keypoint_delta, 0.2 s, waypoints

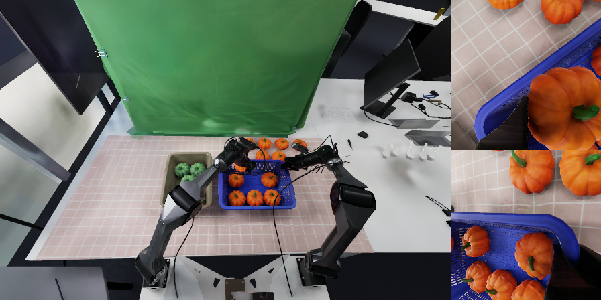R 324 760 499, -52 82 24, 85 53 2, 18. L 103 715 485, 22 92 33, 81 1 -59, 75. Camera 852, 2 78 62, 100 -3 0

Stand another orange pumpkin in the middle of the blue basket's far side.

R500500500505503500496497500 L529517486496501503509499502
